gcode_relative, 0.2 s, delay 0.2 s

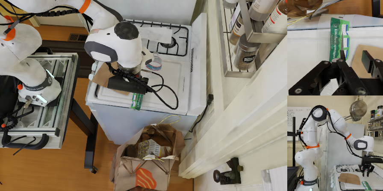R 474 -79 146, 1 0 -100, -98 20 0, 33. Camera 529 -504 909, -1 46 -89, 100 1 0

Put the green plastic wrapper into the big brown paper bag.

G91 G1 X18.5 Y-1.9 Z-25.6 A0.0 B0.1 C-0.2 S33.7
